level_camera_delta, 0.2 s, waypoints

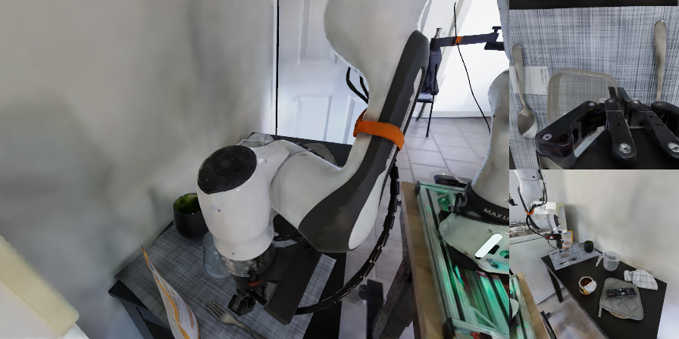R -9 486 273, 8 99 13, -55 15 -82, 3. Camera 530, -2 55 83, 100 4 0

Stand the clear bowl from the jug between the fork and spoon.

R501503501502501498497
